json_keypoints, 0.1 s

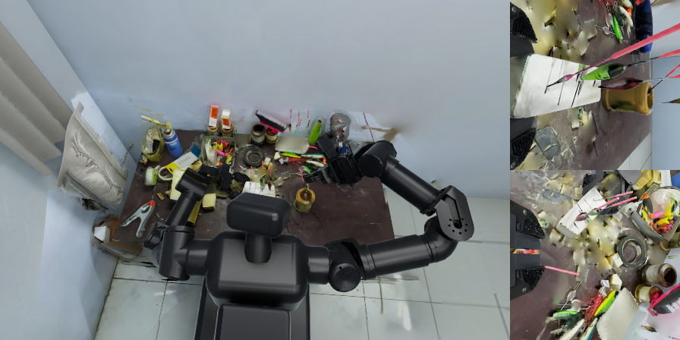R 392 -185 253, 34 39 -86, 64 -76 -9, 6. L 417 59 36, -4 -87 -50, -100 5 0, 63. Camera -181 2 1260, 50 3 -86, 7 -100 1
{"right": {"points": [351.6, -231.7, 356.2, 384.0, -175.6, 254.3, 400.6, -195.1, 252.1]}, "left": {"points": [422.0, 163.0, 95.3, 375.5, 61.0, 35.6, 458.4, 57.0, 35.6]}}

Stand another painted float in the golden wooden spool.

{"right": {"points": [350.5, -231.8, 336.4, 384.0, -177.6, 234.2, 396.9, -192.8, 232.3]}, "left": {"points": [422.0, 162.8, 95.6, 396.1, 59.9, 35.7, 437.8, 57.9, 35.7]}}
